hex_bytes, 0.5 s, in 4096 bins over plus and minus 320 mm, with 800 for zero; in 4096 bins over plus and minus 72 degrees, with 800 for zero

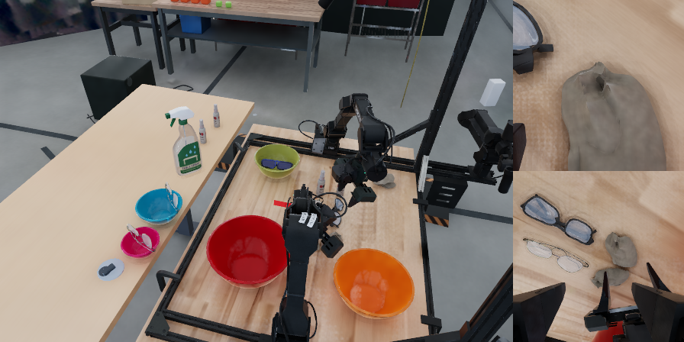R 291 819 862, -25 97 -5, 24 1 -97, 73. L 238 930 791, 63 69 35, 48 1 -88, 79. Camera 981, 0 64 77, 100 0 0

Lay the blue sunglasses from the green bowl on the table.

8008008008008008001408198027D3800800800013
